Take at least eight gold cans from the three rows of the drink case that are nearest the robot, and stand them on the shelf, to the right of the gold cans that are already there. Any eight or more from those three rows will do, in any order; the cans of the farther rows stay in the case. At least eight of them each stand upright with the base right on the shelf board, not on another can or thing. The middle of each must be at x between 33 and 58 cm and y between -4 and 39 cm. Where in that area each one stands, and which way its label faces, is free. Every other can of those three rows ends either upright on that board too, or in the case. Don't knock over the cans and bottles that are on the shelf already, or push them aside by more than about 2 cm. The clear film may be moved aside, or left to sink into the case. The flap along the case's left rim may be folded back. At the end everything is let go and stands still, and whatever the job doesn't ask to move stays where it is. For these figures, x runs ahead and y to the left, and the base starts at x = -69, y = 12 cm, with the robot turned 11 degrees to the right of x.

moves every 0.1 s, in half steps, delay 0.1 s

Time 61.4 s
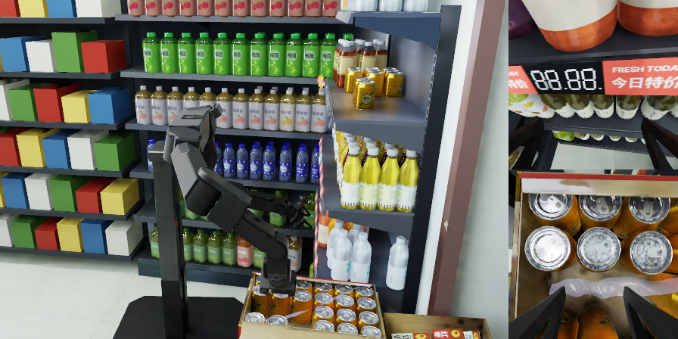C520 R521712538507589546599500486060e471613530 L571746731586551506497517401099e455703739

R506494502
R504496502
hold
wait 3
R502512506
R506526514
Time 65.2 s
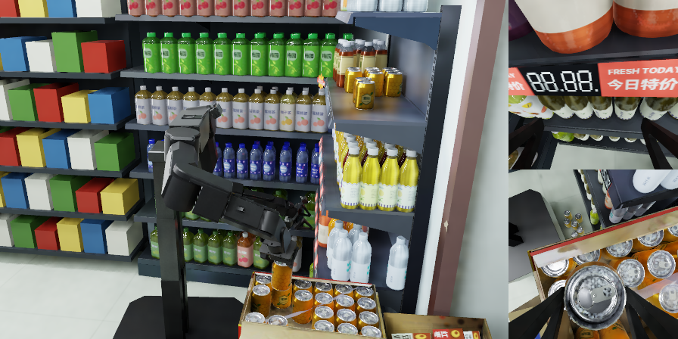C520 R525694553520589542590501456060e456607526 L572746730586551506497517401099e456703738

R498492492
R500492492
R500492492
R498494494
R498496496
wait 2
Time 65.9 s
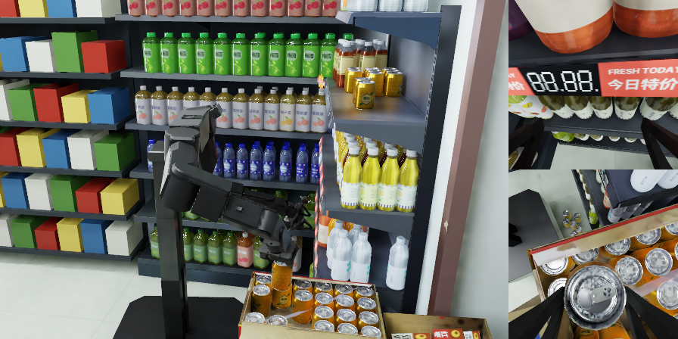C520 R525693552521589541589500455060e453607526 L572746730586551506497517401099e456703738

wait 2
R502454514504512498490
R507408526508522496490
R511376536512524490490
R513378536510524490490
R509380540508522488490
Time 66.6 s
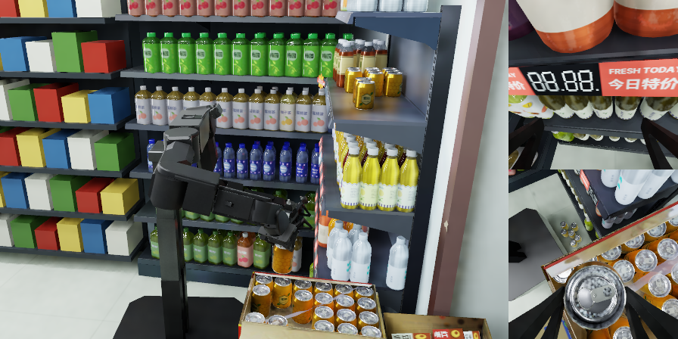C520 R526674556530586541579502439060e444606525 L572746730586551506497517401099e456703738

R507378540508522488490
R507376540510520488490
R509376540508520488490
R509374536506518488490
R507372538506514488490
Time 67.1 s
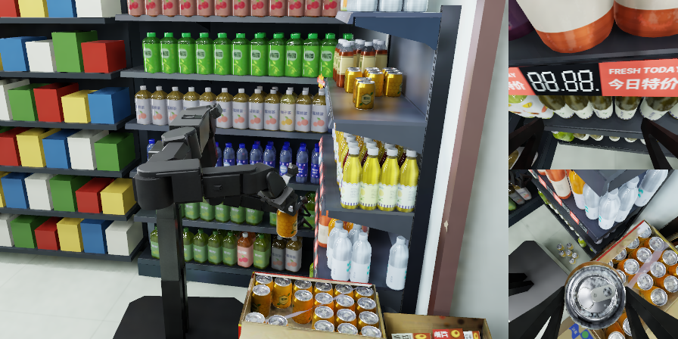C520 R528646564544582537564501423060e433606525 L572746730586551506497517401099e456703738

R507374534504510492490
R509376532500504494490
R515374534498500492490
R519372537500498492490
R517372533
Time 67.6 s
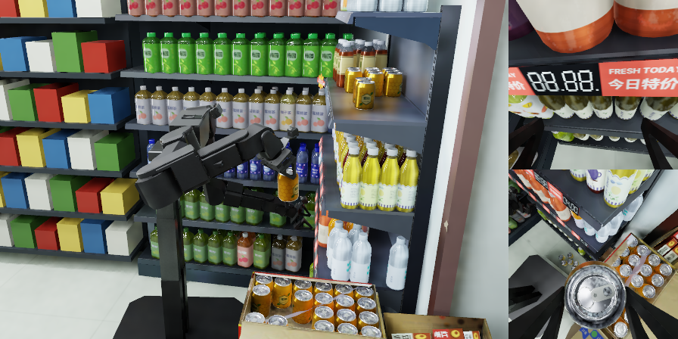C520 R528618569548581535557501418060e436604525 L572746730586551506497517401099e456703738

R517372527500502496490
R521370519502504496490
R521370519502504494490
R521372517504504494490
R517374515502506498490
